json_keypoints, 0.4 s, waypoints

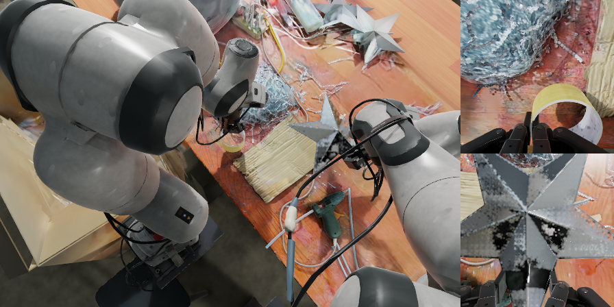R 491 20 149, -1 31 -95, 100 -1 -1, 53. L 288 342 72, -17 0 -98, 0 -100 0, 6. Camera 35 28 966, 22 25 -94, 75 -66 0
{"right": {"points": [492.0, -16.8, 262.9, 454.7, 20.4, 149.0, 527.8, 20.0, 148.4]}, "left": {"points": [308.6, 342.4, 190.2, 287.9, 329.2, 72.0, 287.9, 355.2, 72.0]}}

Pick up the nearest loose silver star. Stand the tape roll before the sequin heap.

{"right": {"points": [470.5, 2.1, 265.1, 457.7, 47.3, 153.5, 491.0, 44.1, 153.3]}, "left": {"points": [291.2, 377.1, 184.0, 270.6, 367.1, 65.8, 270.6, 387.4, 65.8]}}
